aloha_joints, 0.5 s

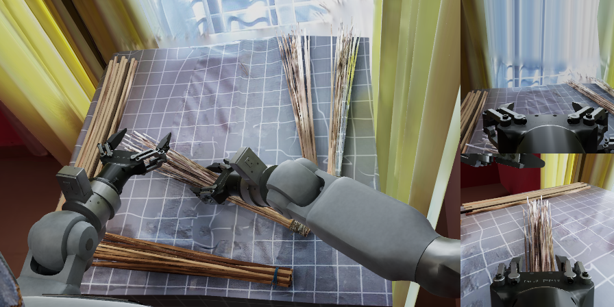R joints -30 64 -43 81 38 -15 -11, 506 132 20, 39 78 -50, 90 -44 0, 57. L joints 86 -79 -33 -117 -12 25 5, 536 209 159, 95 -16 -26, -16 -99 3, 102. Camera -11 -189 858, 55 25 -79, 13 -97 -21
[1.494, -1.373, -0.583, -2.036, -0.206, 0.433, 0.086, 1.00, -0.515, 1.122, -0.742, 1.416, 0.661, -0.267, -0.194, 0.56]

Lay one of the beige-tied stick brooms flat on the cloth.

[1.494, -1.373, -0.583, -2.036, -0.206, 0.433, 0.086, 1.00, -0.579, 1.146, -0.646, 1.414, 0.575, -0.301, -0.246, 0.15]
